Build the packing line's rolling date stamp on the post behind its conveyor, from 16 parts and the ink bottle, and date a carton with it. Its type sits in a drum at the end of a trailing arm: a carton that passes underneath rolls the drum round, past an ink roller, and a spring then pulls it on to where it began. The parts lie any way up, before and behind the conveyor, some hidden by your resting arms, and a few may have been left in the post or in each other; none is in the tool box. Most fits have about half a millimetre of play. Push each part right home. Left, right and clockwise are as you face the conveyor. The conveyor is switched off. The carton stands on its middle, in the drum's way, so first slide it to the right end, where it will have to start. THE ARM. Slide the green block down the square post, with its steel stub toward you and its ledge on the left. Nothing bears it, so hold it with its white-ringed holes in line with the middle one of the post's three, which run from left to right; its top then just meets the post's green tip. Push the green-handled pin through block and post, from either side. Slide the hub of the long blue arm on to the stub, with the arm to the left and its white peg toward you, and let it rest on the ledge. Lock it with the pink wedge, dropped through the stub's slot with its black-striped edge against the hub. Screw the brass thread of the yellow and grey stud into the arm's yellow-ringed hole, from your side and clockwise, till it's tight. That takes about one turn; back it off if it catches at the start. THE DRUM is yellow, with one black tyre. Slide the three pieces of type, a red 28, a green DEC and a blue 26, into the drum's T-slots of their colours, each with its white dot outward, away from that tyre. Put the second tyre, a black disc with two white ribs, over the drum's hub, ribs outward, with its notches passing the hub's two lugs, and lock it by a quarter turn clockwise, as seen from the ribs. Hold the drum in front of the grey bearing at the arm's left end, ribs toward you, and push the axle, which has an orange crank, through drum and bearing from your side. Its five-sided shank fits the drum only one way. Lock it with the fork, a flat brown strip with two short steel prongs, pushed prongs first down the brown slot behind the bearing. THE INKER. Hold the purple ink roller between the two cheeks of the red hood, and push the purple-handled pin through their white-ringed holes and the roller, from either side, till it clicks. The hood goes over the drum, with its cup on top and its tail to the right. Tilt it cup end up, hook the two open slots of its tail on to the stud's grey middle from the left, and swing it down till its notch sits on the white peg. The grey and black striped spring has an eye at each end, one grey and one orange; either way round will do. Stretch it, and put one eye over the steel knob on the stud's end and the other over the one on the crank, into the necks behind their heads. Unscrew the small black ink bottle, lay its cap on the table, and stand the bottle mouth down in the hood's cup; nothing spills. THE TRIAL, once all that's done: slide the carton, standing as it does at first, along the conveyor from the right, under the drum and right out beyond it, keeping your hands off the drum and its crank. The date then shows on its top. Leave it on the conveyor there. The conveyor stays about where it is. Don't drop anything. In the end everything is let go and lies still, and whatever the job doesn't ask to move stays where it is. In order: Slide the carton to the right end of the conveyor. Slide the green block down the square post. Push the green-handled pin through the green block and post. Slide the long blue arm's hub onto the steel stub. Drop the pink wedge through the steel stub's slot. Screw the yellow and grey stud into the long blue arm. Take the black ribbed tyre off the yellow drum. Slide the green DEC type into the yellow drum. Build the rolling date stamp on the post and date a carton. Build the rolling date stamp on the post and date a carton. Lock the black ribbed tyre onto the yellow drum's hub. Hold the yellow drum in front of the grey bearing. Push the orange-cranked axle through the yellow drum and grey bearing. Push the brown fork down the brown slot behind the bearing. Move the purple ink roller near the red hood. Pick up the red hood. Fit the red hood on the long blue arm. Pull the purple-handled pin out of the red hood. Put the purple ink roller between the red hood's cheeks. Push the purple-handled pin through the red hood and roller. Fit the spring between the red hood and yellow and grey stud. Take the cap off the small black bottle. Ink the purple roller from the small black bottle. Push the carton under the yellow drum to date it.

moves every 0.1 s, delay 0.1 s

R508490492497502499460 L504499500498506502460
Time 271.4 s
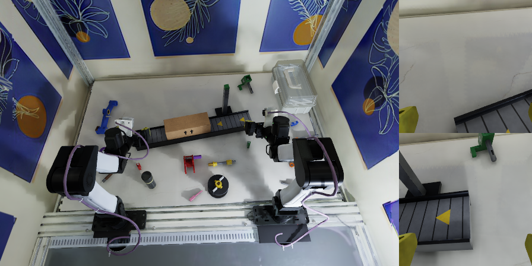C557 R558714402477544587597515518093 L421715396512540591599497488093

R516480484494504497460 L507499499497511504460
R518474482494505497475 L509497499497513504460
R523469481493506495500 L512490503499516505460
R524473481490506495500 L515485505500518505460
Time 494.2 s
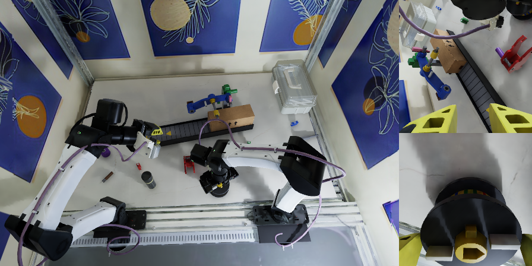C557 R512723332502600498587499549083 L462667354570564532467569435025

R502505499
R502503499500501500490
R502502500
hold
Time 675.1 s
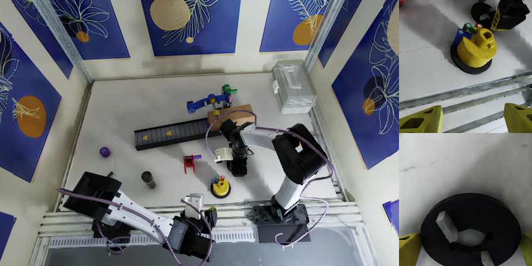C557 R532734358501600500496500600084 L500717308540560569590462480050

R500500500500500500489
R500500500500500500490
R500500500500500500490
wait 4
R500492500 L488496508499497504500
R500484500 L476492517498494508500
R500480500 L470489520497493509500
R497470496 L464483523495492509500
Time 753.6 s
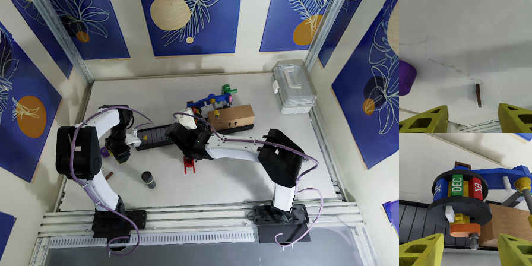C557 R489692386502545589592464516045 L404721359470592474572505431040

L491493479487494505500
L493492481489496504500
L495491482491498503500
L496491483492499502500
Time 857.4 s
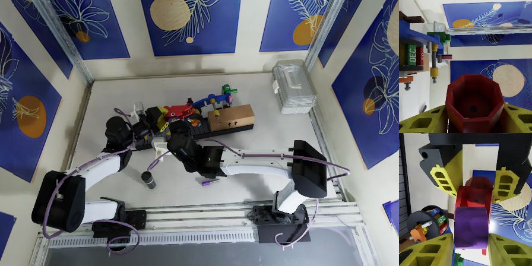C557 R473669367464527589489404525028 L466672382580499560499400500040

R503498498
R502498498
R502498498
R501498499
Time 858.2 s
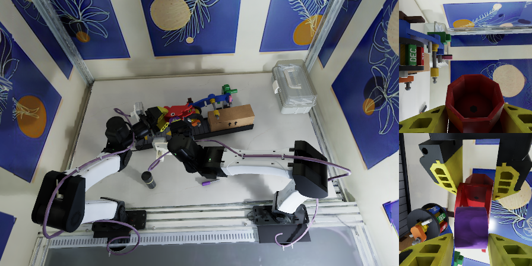C557 R474669367465527590489404525028 L466672382580500560499400501040

hold
hold
R500499500504500502500
R500499500507500503500
R500499500510500505500
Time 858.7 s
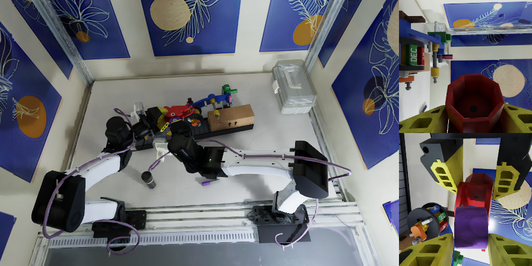C557 R474669367465527590489404524028 L466672382580500560499400501040

R498497501512500506500
R497496502513500507500 L500497500
R496496502514500507500 L500497500
R495497502510500506500 L500497500
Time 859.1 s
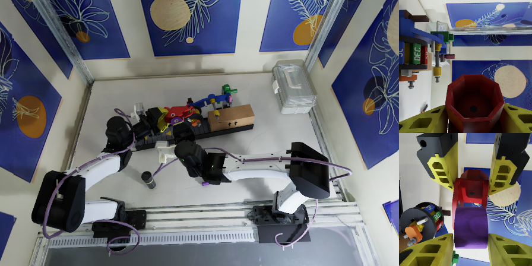C557 R476669367464516592493401514028 L466673382580501560500400503040

R493501502506499503500 L500496500
R492506501503499500500 L500496500
R492513501501498498500 L500497500
R492516501500498496500 L500497500
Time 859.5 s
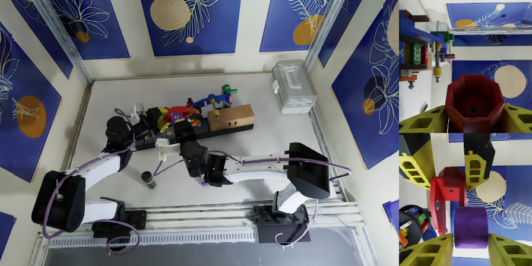C557 R476664367465506593500400507028 L466673382580501560500400503040

R492518501500498496500 L500497500
R492518500499498495500 L500497500
R494514500499498496500 L500497500
R496508500 L501497500
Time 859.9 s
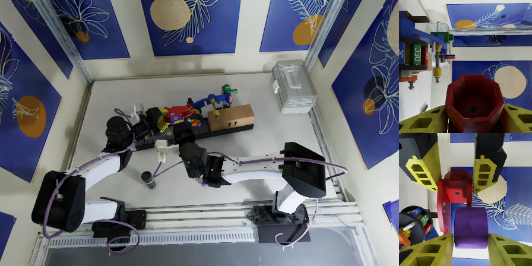C557 R475667367465507593498400506028 L466673382580501560500400503040

R497504500 L501497499
R498504500 L501497500
R498504500 L501497500
R499503500 L501497499
R499503500 L501497499
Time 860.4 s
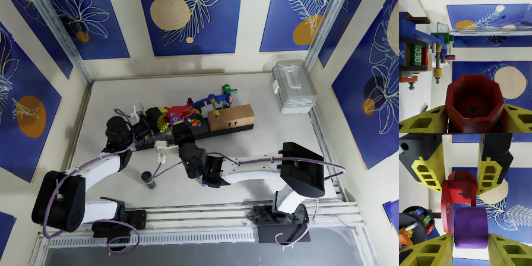C557 R475668367465507593497400506028 L466673382580501561500400503040

R499502500 L501497499
R499502500 L501497499
L501497499
L501498499
hold
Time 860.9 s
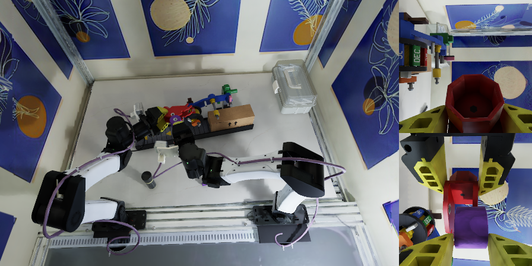C557 R474668367464507593497400507028 L466673383579501561500400502040

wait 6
R501503497497500498500
R501504495493500497500
R503503493490500497500
R503496492489501499500
R503483492490501503500 L499502501
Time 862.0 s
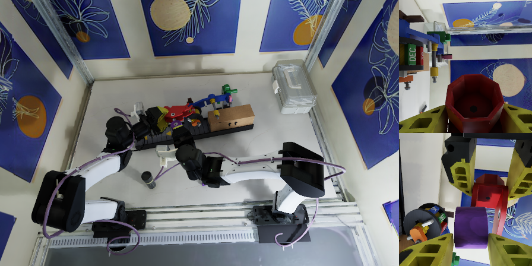C557 R475675366464518592487402514028 L466672382580499560499400500040

R504476492490502505500 L498502502
R506473492490502505500 L498502502
R506470492490502506500 L498502502
R506471494494502507500 L498502502
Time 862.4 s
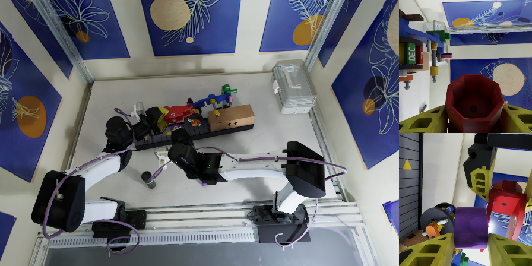C557 R474677364465531588480405525028 L466672382581499559499400500040

R506472495497503508500 L498502502
R505473497500503508500 L498502502
R503469498501503509500 L498502502
R501466498502502511500 L498502502
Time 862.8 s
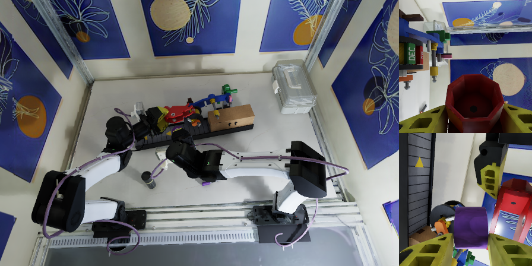C557 R475679363467538586477408532028 L466672382581499559499400500040

R501465499503502512500 L499502502
R501468499503502511500 L499502501
R502476500503502508500
R501487501502502504500
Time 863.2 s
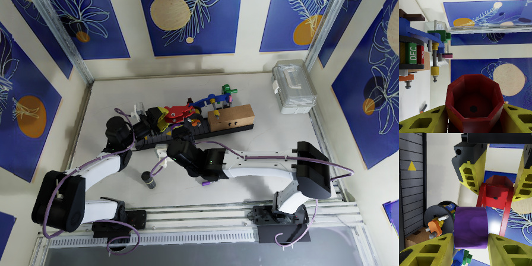C557 R475672363464535587484406531028 L466672382581500559499400501040

R501496502502502501500
R501500502
hold
hold
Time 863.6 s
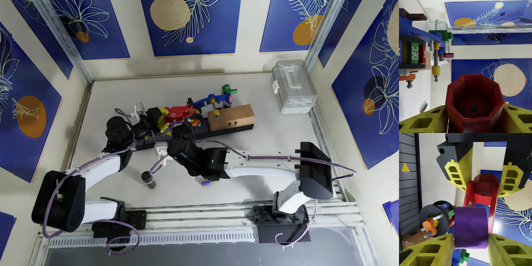C557 R476670363465533587487406530028 L466673382581501559500400502040

hold
R499502500
R499503500
R499504500
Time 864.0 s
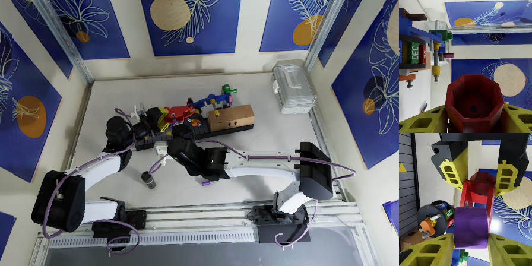C557 R476669363465532588488405530028 L466673382581501559500400502040

R499504500
R500504500
R500504500
R500504500
R500504500
R500504500
R500504500
R500504500
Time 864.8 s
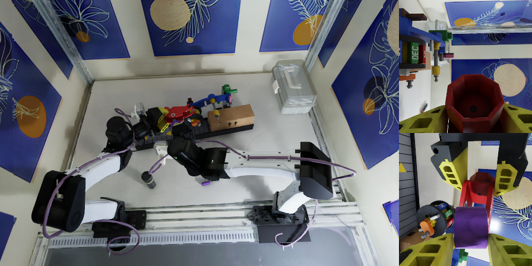C557 R476669363465532588488405529028 L466673382581501559500400502040

R499504503
R499504506499501499500
R499504507
R498503509
R497501509
R497499512500500502500
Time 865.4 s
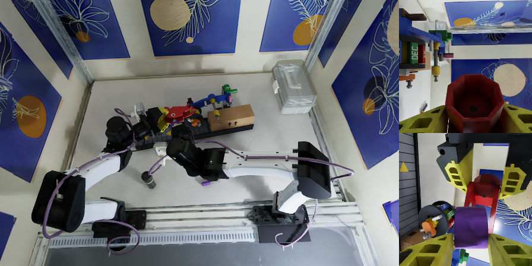C557 R475671363465533588486405529028 L466673382581500559500400501040

R496497513
R496496511
R496497507
R496498505
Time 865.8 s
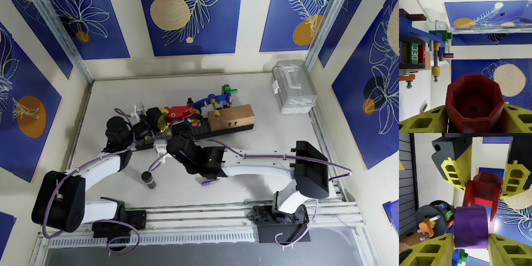C557 R475671366466532589487405529028 L466673382580500559500400501040

R496498505
R496498504
R497499504
R497498504
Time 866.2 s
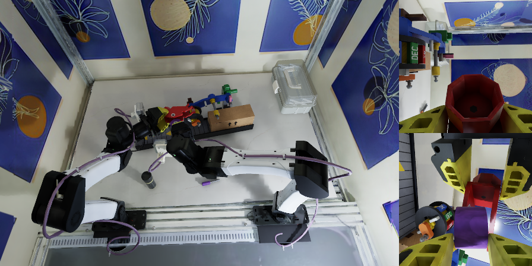C557 R475671366466532588487405529028 L466673382580500559500400501040

R498496503
R498496502
R498496500
R499497500
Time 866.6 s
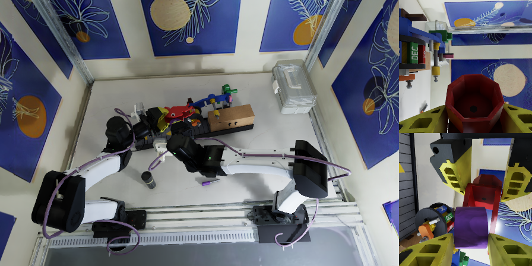C557 R474671367465532588487405530028 L466673382580500559499400502040

hold
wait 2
R500497499501500500500
R499495498502500501500
R499493498504500502500
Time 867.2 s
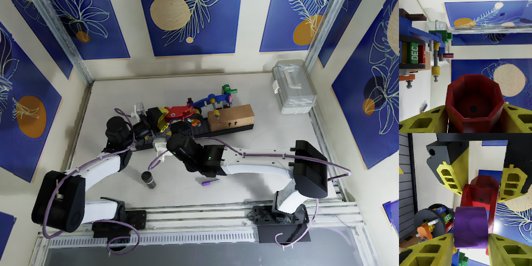C557 R474670367464532588488405529028 L466673382580500559499400502040

R499493498506500502500
R501495499505501501500
R503498499504501501500
R504500498503502501500 L501503500
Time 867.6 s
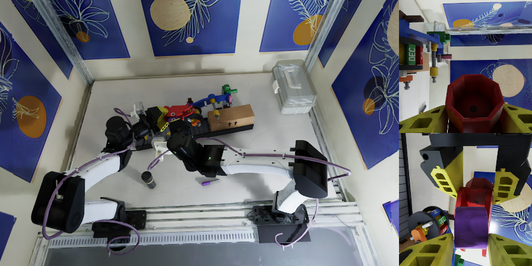C557 R473668367463529588489404527028 L466671382580500560499400501040

R504501498502502501500 L501504500
R504501498 L501504500
R504500498 L501504500
R504500498 L501503500
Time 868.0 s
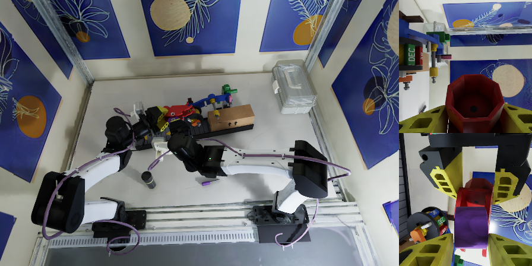C557 R473668367463527589490404525028 L466671382580500560499400501040

R504500499 L501504500
R503500499 L500504500
R502501499 L500503501
L500503501
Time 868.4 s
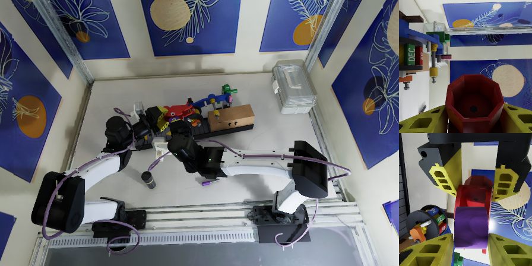C557 R474668367464526590491404524028 L466671382580500560499400501040

L500503500
L500502500
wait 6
R501499500503499501500
R501498500507499503500
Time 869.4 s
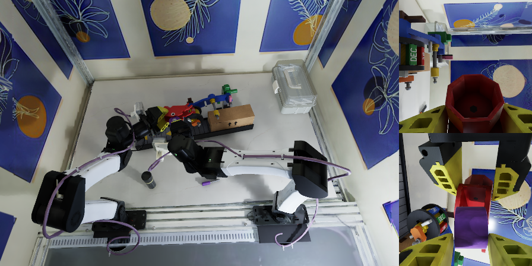C557 R474669367465526590490404524028 L466672382580500560499400501040

R500498501510499504500
R498495502512500505500
R497491503513500507500
R497491503513501508500
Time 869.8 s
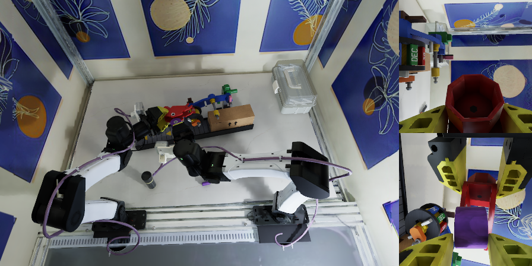C557 R475671366463520591490402517028 L466672382580500560499400502040

R497494503510501506500
R496496503507501504500
R494499503504501502500
R494505502
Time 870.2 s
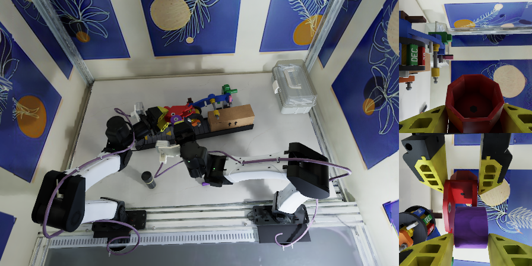C557 R475667367462509592498400508028 L466672382580500560499400501040

R494510502
R494511502
R495511502
R497507501
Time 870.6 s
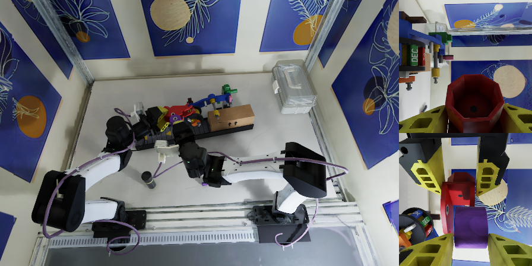C557 R474667367463507593498400507028 L466672383580500560499400501040

R499504501
R500503501
R500503501
R500503501
R500503501
R500503501
R500503501
R500503501
R500503500
R500502500
R499502500
R500502500
R500502500
R500502500
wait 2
R501503497496500498500
R502505495493500497500
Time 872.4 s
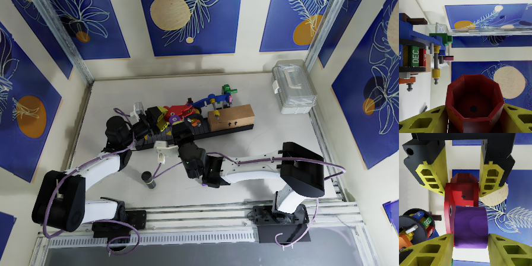C557 R474668367463507593497400507028 L466673383580501561499400502040

R503503495494500497500
R503495494493501500500
R502485493492501503500
R501479492491501505500
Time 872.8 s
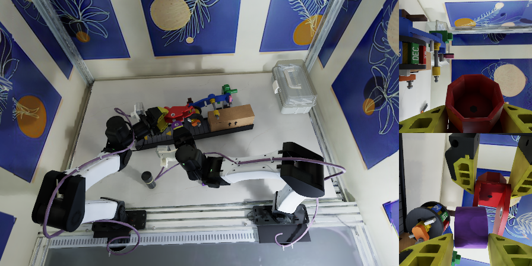C557 R475676366465518592486402514028 L466673382581501559500400502040

R501474492490501506500 L499499501
R502473491490501506500
R503472491489500506500 L499499502
R503473492492500507500 L499499502
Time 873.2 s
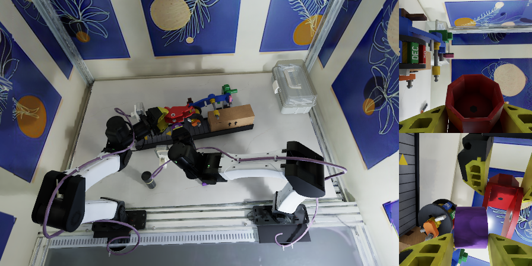C557 R475677365468529590481405524028 L466673382581501559500400502040

R503474493495500508500 L498500502
R502475494498500509500 L499499502
R500472495500500510500 L499499501
R499469496501500511500
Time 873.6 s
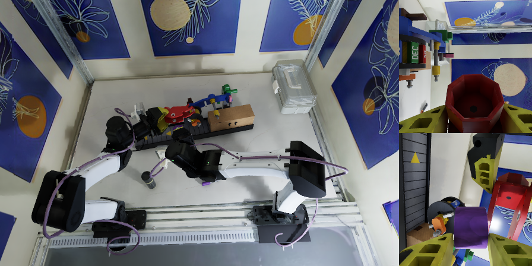C557 R476678364469536588478407530028 L466673382581501559500400502040

R498468496501500512500
R498470497502500511500
R498478499501500508500
R499490500501500504500
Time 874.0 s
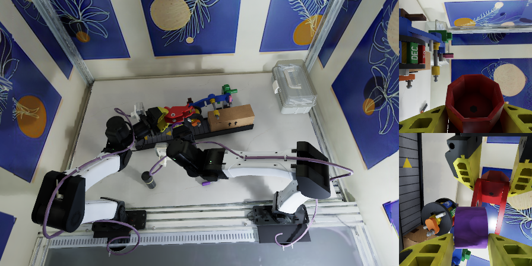C557 R476671363467533588486406530028 L466672382581501559500400501040

hold
R499502500
R499502500
R499502500
R499502500
R499502500
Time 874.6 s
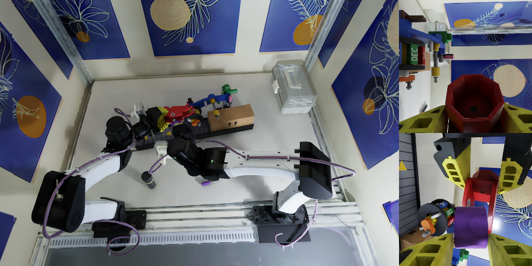C557 R476669363466532588488405530028 L466672382580500560500400501040

R500502500
R500503500
R500504500
R500504500
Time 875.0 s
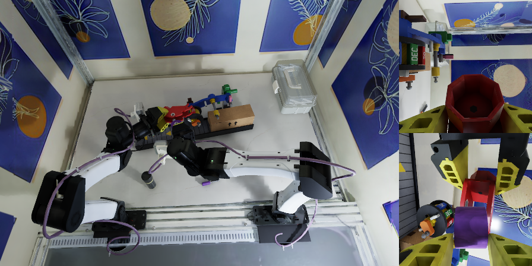C557 R476669363465531588489405529028 L466672382580500560500400501040

R501504500
R501505500
R501505500
R501504500
R500502501
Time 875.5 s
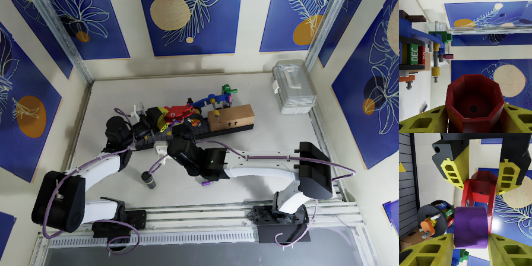C557 R476669363465531588489405529028 L466672382580500560500400501040

R500502501
hold
R500502504
R499501507
R499502509
R497502511
R496503513
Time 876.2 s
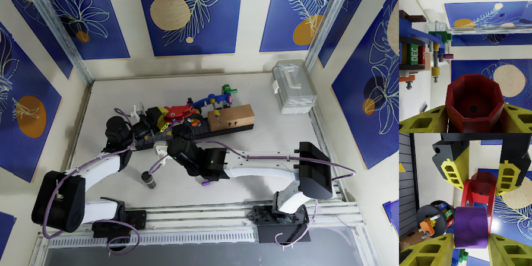C557 R475669363465531588488405529028 L466672382580500560500400501040

R496503513
R497501510
R497498508
R497497507
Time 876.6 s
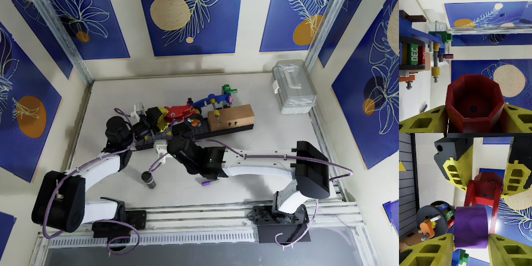C557 R475671365465532588487405529028 L466672382580500560499400501040

R498497507
R498497506
R498497506
R498497505
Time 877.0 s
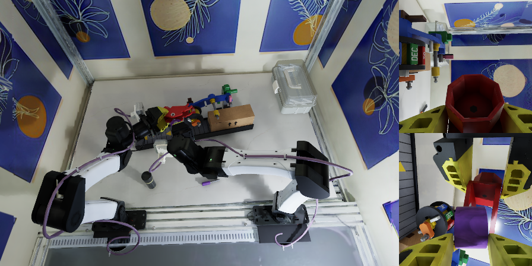C557 R475671366465532588487405529028 L466672382580500560499400501040

R497496504
R497494502
R498495501
R499497500
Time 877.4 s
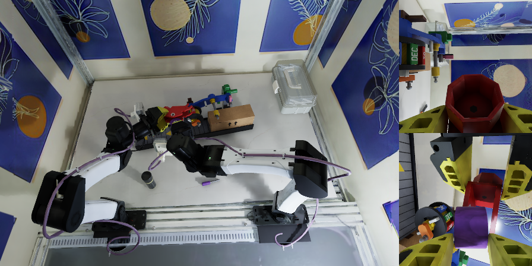C557 R474671367465532588487405529028 L466672382580500560499400501040

hold
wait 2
R500497499502500501500
R499494498
R499494498504500502500
